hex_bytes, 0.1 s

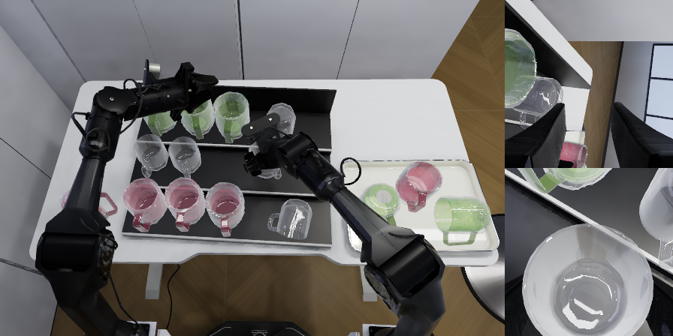R 16 731 416, -24 85 47, 89 0 46, 75. L -111 590 510, 73 39 55, 35 -92 19, 34. Camera 881, -2 89 46, 100 2 0

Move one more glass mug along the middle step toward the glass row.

7EE7C58477648238B2A71800800800800800800A8B
